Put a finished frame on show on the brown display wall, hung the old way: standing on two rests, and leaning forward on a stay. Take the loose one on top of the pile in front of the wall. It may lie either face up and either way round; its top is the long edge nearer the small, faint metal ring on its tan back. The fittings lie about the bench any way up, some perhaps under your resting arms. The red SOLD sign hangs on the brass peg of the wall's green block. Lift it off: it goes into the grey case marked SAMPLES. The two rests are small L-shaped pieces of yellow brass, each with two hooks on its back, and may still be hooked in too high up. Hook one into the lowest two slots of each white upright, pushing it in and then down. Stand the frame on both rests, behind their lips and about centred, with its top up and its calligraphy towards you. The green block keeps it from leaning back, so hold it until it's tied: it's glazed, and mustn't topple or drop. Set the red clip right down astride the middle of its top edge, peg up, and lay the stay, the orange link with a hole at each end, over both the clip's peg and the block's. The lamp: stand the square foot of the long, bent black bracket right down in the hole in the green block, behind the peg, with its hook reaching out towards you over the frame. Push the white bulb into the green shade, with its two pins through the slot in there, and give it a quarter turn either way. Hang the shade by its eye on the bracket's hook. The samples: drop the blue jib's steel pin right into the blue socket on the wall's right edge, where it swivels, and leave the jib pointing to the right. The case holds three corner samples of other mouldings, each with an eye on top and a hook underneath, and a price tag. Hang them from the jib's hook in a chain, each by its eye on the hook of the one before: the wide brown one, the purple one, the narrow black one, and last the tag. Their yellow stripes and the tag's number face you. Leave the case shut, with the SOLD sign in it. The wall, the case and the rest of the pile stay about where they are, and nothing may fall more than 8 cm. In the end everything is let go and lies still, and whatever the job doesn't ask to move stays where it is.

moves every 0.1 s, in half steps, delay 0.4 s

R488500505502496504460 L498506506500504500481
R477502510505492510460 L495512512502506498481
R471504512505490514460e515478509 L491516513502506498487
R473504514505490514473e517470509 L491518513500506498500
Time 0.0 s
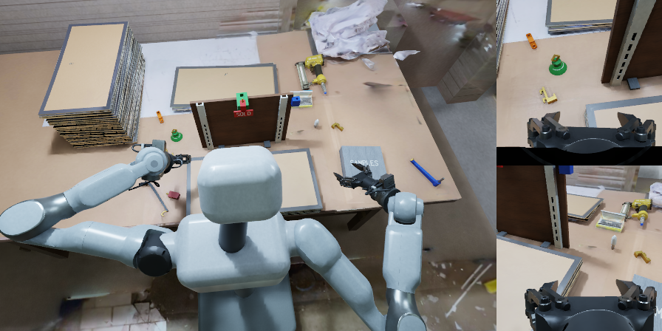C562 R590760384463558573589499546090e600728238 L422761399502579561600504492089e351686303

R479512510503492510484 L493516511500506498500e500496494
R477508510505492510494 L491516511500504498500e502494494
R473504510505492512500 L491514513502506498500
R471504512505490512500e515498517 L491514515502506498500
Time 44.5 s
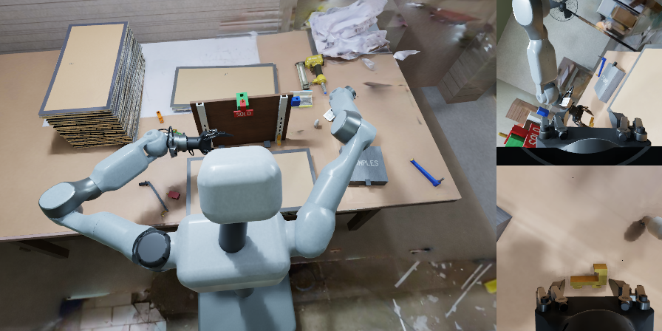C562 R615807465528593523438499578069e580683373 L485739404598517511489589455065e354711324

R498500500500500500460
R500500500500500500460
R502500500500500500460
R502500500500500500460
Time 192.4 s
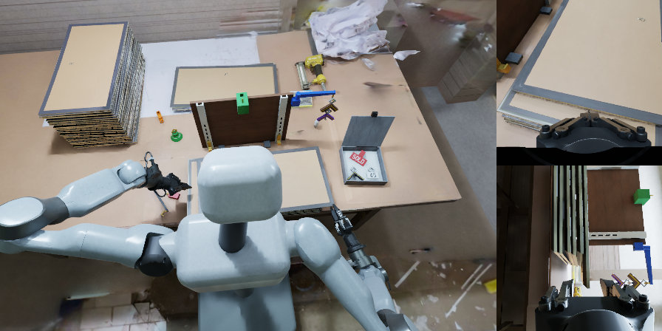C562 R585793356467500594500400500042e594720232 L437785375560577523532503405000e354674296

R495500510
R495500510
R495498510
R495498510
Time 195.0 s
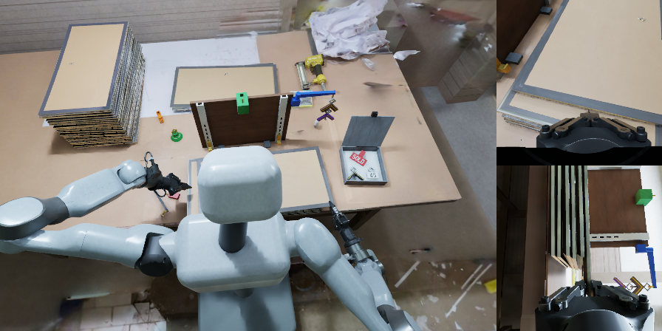C562 R583793362466502594500400502010e596719233 L436783375560577523531504405003e355673295

R488430503474500496490 L483386507516512505500
R488430507472500496490e471356534 L498386504516512503500e532464449
R487432511471500494490e465354547 L510384505516512501500e531470456
R485436517471500494490 L526390500514510501500
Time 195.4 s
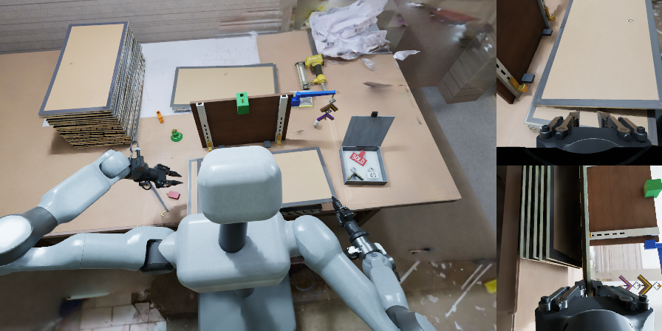C562 R583781362467520592499402521010e593696232 L430762375561576525521515403029e359665281

R485436519471498494490 L540392501514510499500
R486438525474498496490 L560404497512510497500
R488442529473498494490 L572412499510508497500
R490460523482498495490e455414572 L554446496506506498500
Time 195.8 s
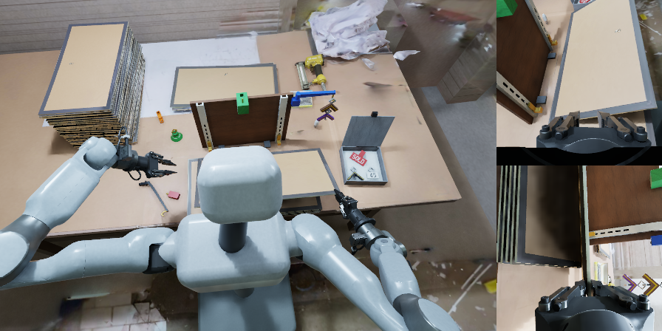C562 R582768364470539587498409540010e586669238 L431738376562573527513524404029e365659271

R491478513490496497490e472448550 L532476500
R493488509492498499490 L524486500
R495488510492500499490 L524486500502502500500
R497486510492500499490 L524486500
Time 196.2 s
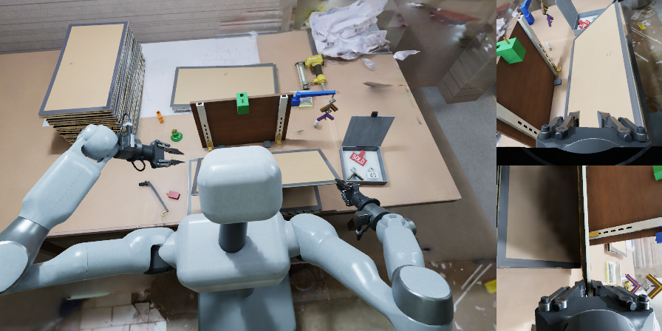C562 R581756369471555578496418556010e577648250 L443719375566570528508531405029e369655268

R497486510494500498490 L526486500502502498500
R499486510494498498490e487490509 L526486500
R499486510494498498490e488494503 L524488500502500498500
R497486512494500498490 L526490500
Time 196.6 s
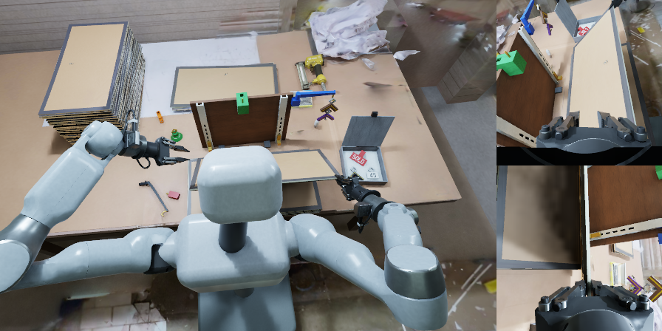C562 R580753371471560574495421562010e572640258 L449715375567569528507532405029e370653269

R497486512494500498490 L528492500500502498500
R499488512494500498490e490496503 L528494502
R499488512494500498490e497504492 L526492504500500498500
R499486514494498498490 L526490504502500498500
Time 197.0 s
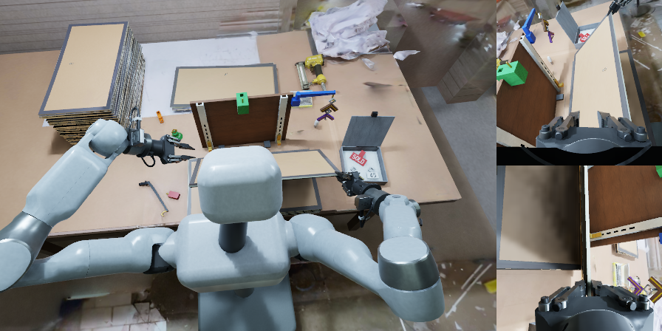C562 R580750373471564571495424565010e569637261 L454712375568567529507533406029e371652270

R499486512494498498490 L526492502
R499486512494500498490e499504490 L528492500500502498500
R499488510494500498490e508514477 L528492502
R497486514496498498490 L527494506502500498500
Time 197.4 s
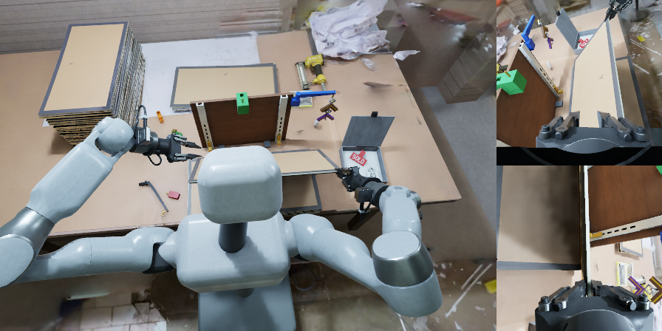C562 R579748375471567568495428569010e568635263 L460710376570566528507533406029e373649273

R497486516494498498490 L527494506502500498500
R497488514494500498490e510506493 L528498504500502498500
R499490512494500498490e520518478 L530498504500502498500
R497486514494498498490 L529496506
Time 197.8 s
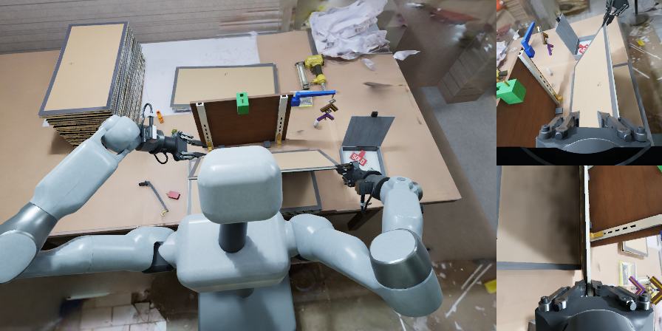C562 R579746377471571565494431572010e567635263 L465708376571564528507533406029e374647275

R497486516494498498490 L529494506500500498500
R497488514494500498490e519512493 L529494506502500496500
R497490512494500498490e533524479 L527496506
R495488514496498500490 L527500506500502498500
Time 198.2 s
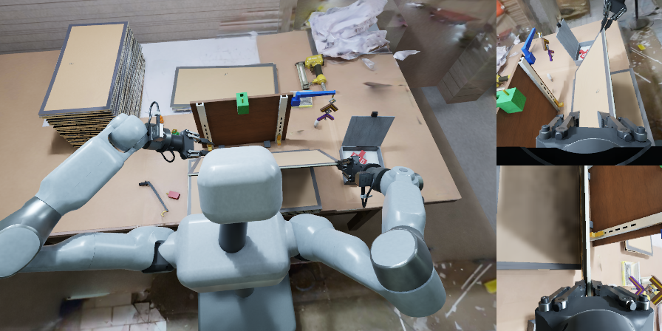C562 R579744380472574561494435576010e569636263 L471707377573563528507533406029e376645278

R495488516494498500490 L529500508
R497490516494498498490e530516498 L529498510500500496500
R497490514494498498490e543526487 L529498510e504494526
R493488515494498500490 L527500510500502496500
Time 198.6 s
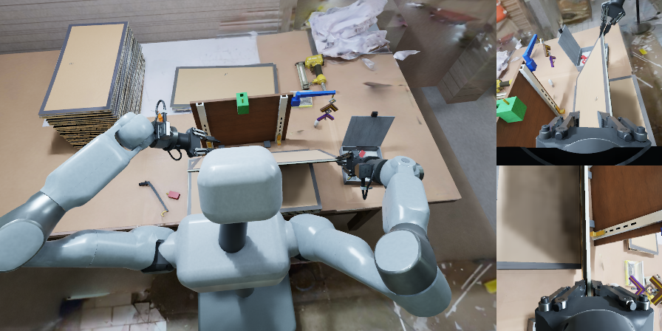C562 R579742382473577558494439579010e572637263 L477706378574561528508533406029e378642281

R493490517494500500490 L529498510
R495492516494500498490e529512506 L527500510
R497492514494500498490e536520501 L527498510502500498500
R495490514494498500490 L527500512502502496500
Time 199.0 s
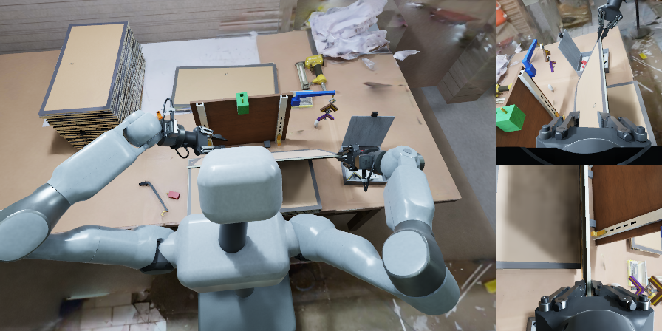C562 R579739385473580554493443582010e577639264 L483705380576559527508533406029e380640285

R495490516494498500490 L527502512500502496500
R495492516494498500490 L525502514
R495494516494500498490e521506518 L525502516500500496500
R497494516494500498490e523508516 L527502516
